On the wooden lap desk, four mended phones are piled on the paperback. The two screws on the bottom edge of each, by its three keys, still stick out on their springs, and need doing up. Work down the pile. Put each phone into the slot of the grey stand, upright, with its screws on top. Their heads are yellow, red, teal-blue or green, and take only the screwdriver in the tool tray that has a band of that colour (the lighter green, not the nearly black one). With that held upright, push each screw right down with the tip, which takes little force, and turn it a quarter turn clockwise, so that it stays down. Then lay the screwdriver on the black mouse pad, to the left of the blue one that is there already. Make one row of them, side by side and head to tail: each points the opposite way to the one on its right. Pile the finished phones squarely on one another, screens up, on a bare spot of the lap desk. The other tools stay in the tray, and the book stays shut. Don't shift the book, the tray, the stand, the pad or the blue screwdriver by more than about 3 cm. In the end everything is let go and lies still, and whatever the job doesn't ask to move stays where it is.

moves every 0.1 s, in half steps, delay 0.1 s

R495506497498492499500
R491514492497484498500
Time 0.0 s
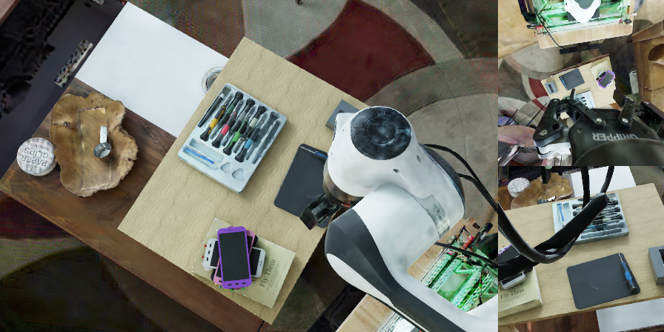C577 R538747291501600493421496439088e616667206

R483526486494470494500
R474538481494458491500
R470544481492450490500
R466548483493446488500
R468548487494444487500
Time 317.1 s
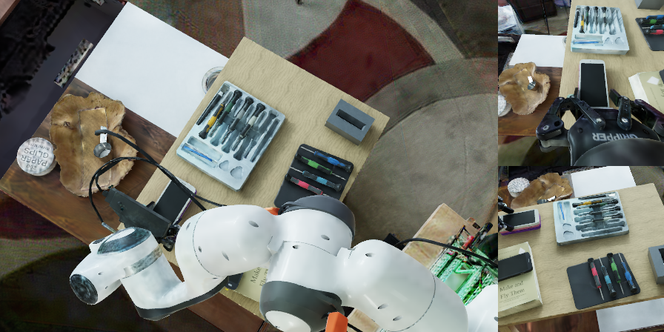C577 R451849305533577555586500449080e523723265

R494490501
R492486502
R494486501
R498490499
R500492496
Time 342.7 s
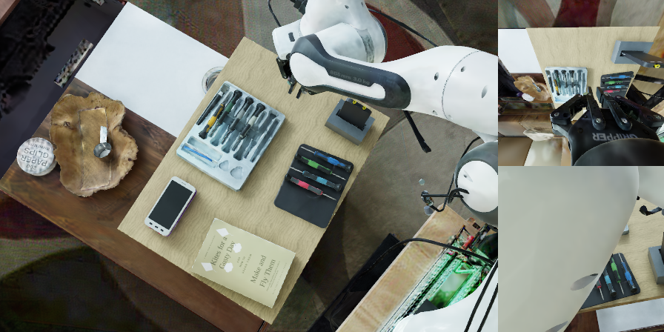C577 R526813368486597481583501445017e594693293

R452512481538498474500
R443514478539498475500
R439514480542498475500
R447512483537498479500
R439514480536496480500
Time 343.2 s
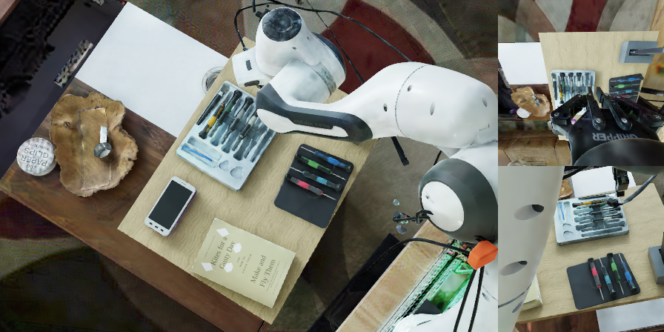C577 R513817366503600502583499444017e581690290

R434518481539496480500
R440516486535496482500e427498473
R430520484537496483500
R420524487538496482500
R428526490534496484500
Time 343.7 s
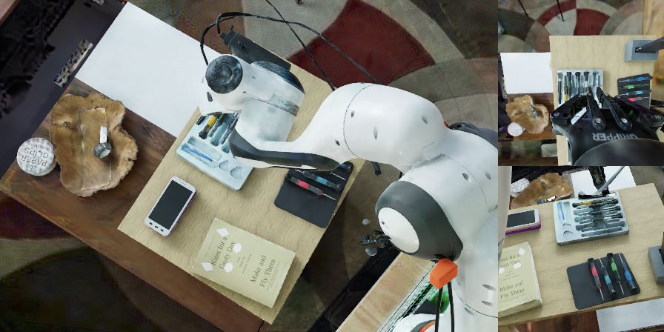C577 R502821363517596522583498444017e566692286

R424538489532496483500
R424546492533498481500
R431546494531498482500
R426556493531498482500
R423562494532496480500
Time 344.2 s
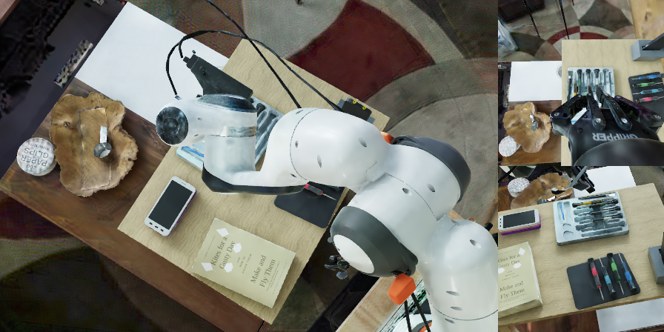C577 R489825360529587540582499443017e551698282

R424564496532496480500
R442552498523496486500
R452554500518496490500
R463552505516496494500
R471550508515498495500
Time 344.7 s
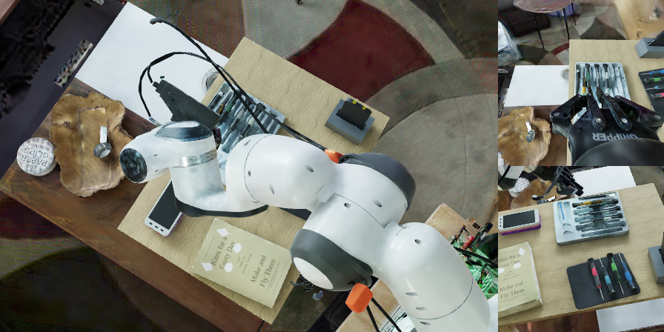C577 R478834358537577552582498443017e538711279

R473548504513496494500
R474544500510496495500
R477536499509496496500
R482532498508496498500
R488530500506496499500
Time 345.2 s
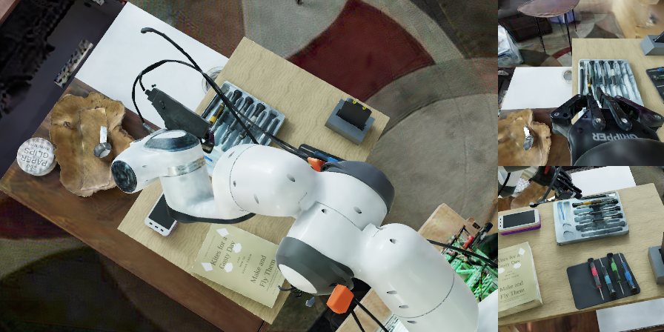C577 R474840359540573556582499443017e533719278

R491530499506496499500
R491532499506496499500
R492532497506496499500
R493528496503496499500
R493522496
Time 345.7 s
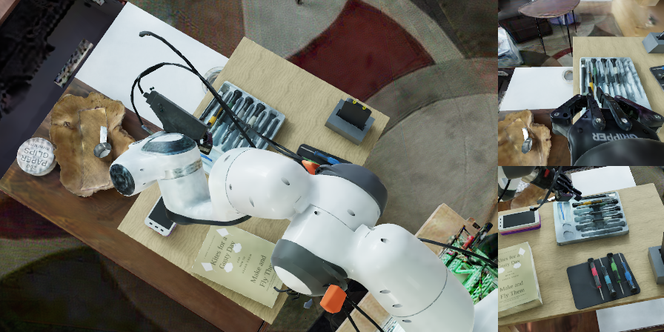C577 R474843359541572557582499442017e531723278

R495516497
R495512497503494499500
R496512495503494499500
R497512493503494499500
R497514493
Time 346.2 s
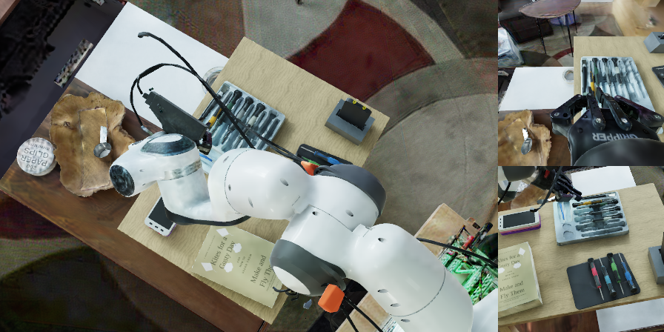C577 R473844360541571558582499443017e531724278

R498510492
R497506493
R499502494
hold
hold
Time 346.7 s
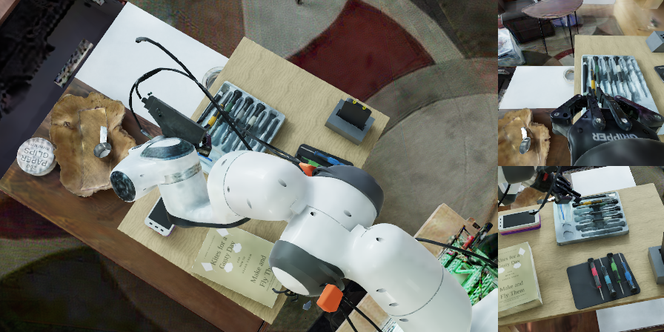C577 R472845359540570559583500444017e531725278

hold
hold
hold
hold
hold
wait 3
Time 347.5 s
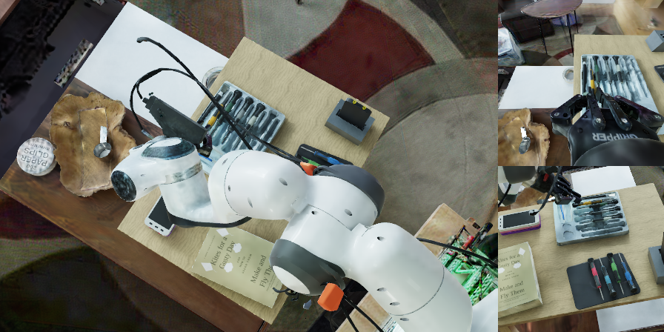C577 R473846359540570559583499444017e531725278

hold
hold
hold
hold
hold
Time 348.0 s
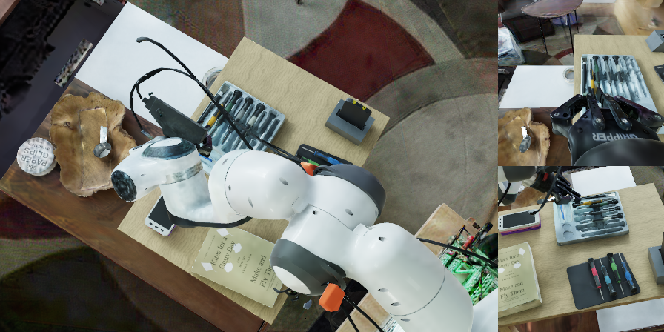C577 R473845358540571559583500444017e531724278

R506506509
R512510515
R512510515
R509516513
R506520509
R503520507
R498524506
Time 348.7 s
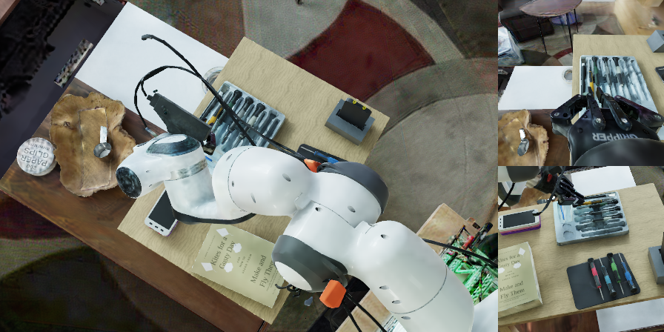C577 R475846360539571558583500444017e532724279

R498526506
R497526508
R496524510
R494522510
R494520510
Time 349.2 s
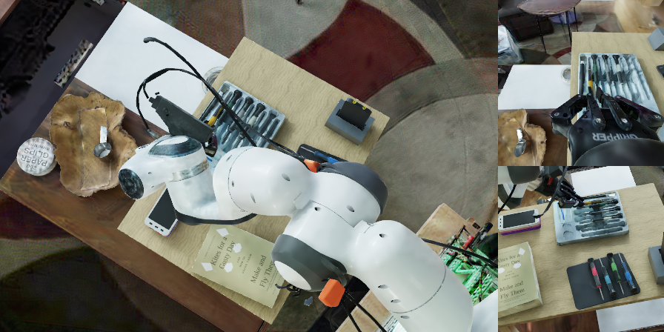C577 R476849359540571558583499444017e532725280

R492518512
R492516512
R492514512
R491514513
R491514513
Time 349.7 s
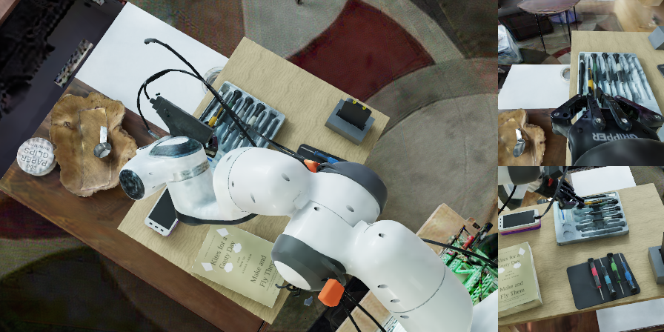C577 R476849359539571558583499444017e532726280

R491512511
R492510509
R493506503
R496506500
R498506496
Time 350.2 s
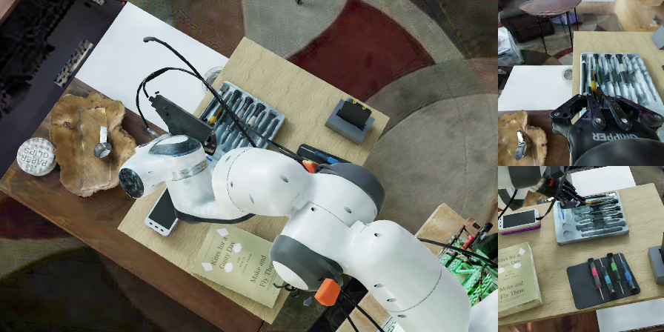C577 R475850361539571559583500444017e531728280

R499506497
R500506496
R500506496
R500506496
R500506496
R500506496
R500506496
R500506496
R500502496497500501484
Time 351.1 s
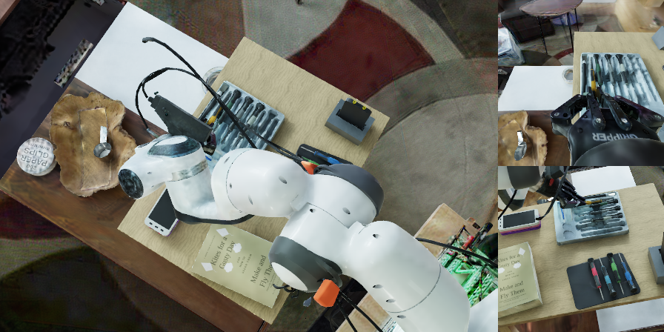C577 R475850361539570559583500445017e531728279

R499500497497500501484
R500500496497500501487
R500500496497500501490
R500496496497500501490
R500490496497500501490
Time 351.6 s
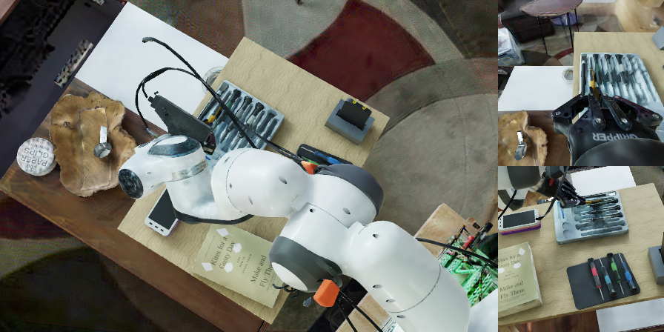C577 R475850361539570559583500445011e531728279

R500478496
R500466496
R502454497
R502442497
R504446493
R508454491
R513466487
R517472485495502497490
